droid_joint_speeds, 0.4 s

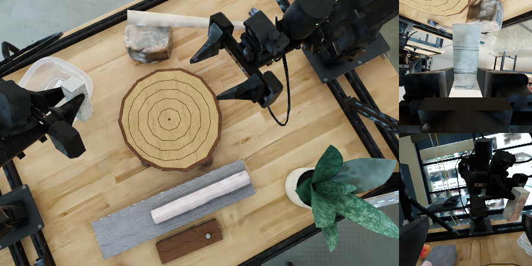R joints -10 73 19 65 -14 11, 23 -87 264, -7 98 17, 98 10 -15, 80. L joints 23 55 41 -13 -8 -16, 116 144 236, 38 -81 -45, 85 50 -18, 30. Camera -116 4 712, 13 -7 -99, -46 -89 0

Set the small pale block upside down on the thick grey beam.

[-0.08, 0.76, 0.49, 0.61, -0.29, -0.02, 0.28, -0.62, 0.06, -0.39, 1.41, -0.49, 0.32, 1.00]
